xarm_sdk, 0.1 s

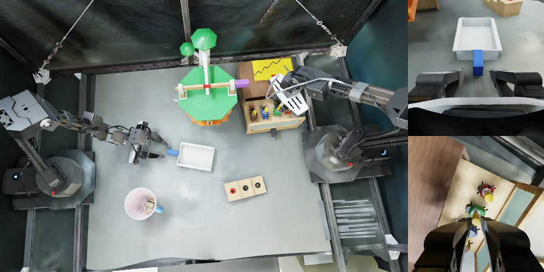R 169 -294 88, -1 -1 -100, -90 -44 1, 12. L 73 126 27, -25 -85 -46, -96 28 1, 38. Camera -184 -12 1019, 28 -1 -96, -9 -100 -1
right.set_servo_cartesian([169.3, -293.9, 87.9, 179.2, -0.1, -63.8])
right.set_gripper_position(160)
left.set_servo_cartesian([73.3, 126.0, 27.2, 178.2, -62.7, -104.4])
left.set_gripper_position(520)

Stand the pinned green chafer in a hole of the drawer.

right.set_servo_cartesian([167.8, -296.6, 79.1, 178.6, -0.4, -63.8])
right.set_gripper_position(0)
left.set_servo_cartesian([73.5, 125.9, 27.2, 178.3, -62.7, -104.4])
left.set_gripper_position(529)
